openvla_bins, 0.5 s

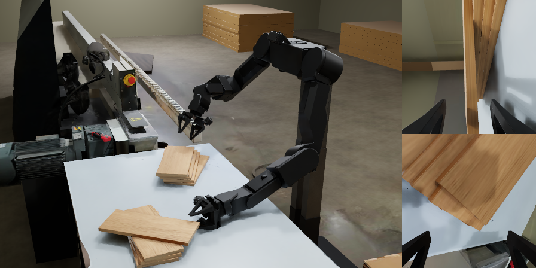R -68 1 2128, -42 90 -13, -56 -37 -74, 82. L -26 284 1527, -80 27 -54, 5 92 38, 47. Camera 835, 0 -94 -34

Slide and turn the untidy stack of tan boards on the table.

128 128 128 128 128 128 212 132 109 163 124 175 131 123
